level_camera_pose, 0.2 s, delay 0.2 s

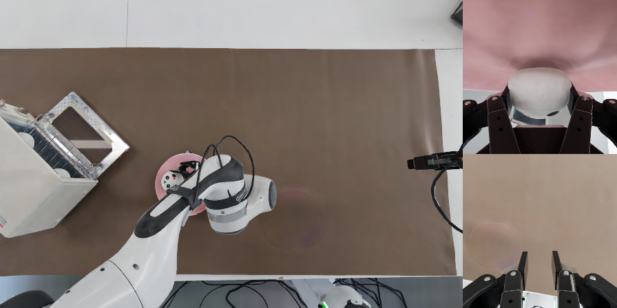R 426 570 40, -15 99 -1, 99 15 8, 29. L -189 800 -2, -84 54 9, -10 0 -99, 60. Camera 879, 0 99 11, 100 0 0
R606643260485599499599515508029 L453700250416554509490500401060

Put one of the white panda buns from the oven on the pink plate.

L453701251416554508490500400020
